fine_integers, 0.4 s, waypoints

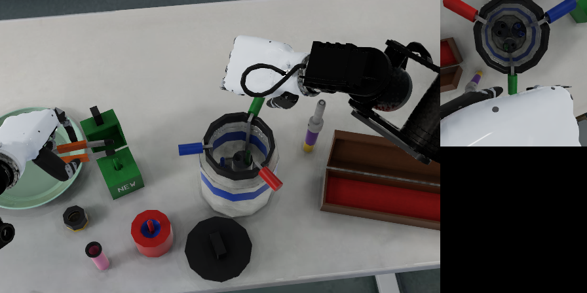R 539 -31 172, 8 4 -100, 45 89 8, 37, tips -27 114 187, -32 174 207, -38 125 157, -59 130 148, -79 136 140. L 492 253 130, 9 -52 -85, 99 12 3, 29, tips 10 115 196, 12 178 203, 23 127 151, 45 133 145, 66 138 140. Camera 82 64 888, 47 -4 -88, -8 -100 0
53925,-3079,17167,7236,29859,950,3679,-2668,11414,18706,-3176,17359,20707,-3825,12488,15713,-5863,13044,14837,-7896,13645,14031,49192,25348,13003,17842,19861,-4683,2906,958,11542,19620,1161,17845,20297,2290,12708,15062,4452,13290,14538,6593,13773,14031

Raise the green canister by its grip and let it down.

53940,-3095,16790,7236,29851,943,4265,-2669,11412,18706,-3180,17318,20704,-3825,12488,15713,-5863,13044,14837,-7895,13645,14031,49085,25208,12492,17851,19874,-4714,3458,959,11588,19616,1167,17780,20295,2290,12708,15062,4452,13290,14538,6593,13773,14030
